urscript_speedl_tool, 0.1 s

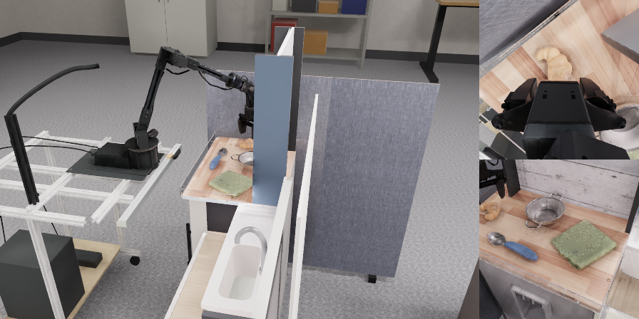R 33 606 1307, -1 100 -1, 68 0 -74, 53. Camera 660, 0 48 88, 100 0 0

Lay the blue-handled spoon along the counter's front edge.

speedl(in_tool([-0.001, -0.001, 0.014, 0.00, 0.00, 0.00]), a=5)
rq_move(12)
